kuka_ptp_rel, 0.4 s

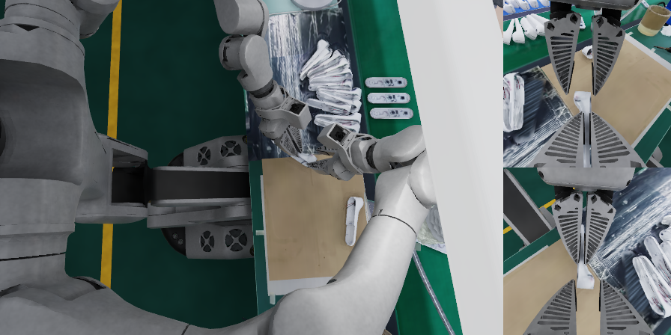R joints 23 -18 -113 -69 29 9 72, 324 32 89, -26 22 -94, 63 78 1, 42. L joints 28 74 59 -142 -105 45 38, 273 60 76, 40 -42 -82, -63 -77 9, 9. Base. Camera 129 -138 845, 1 20 -98, 100 -7 0

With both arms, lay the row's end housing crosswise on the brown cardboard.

R: PTP_REL {A1 0.72, A2 2.70, A3 -5.61, A4 1.68, A5 2.64, A6 1.67, A7 -3.86}
R: GRIP(37.3)
L: PTP_REL {A1 0.10, A2 0.00, A3 0.00, A4 -0.10, A5 0.45, A6 -0.22, A7 -0.06}
L: GRIP(7.1)
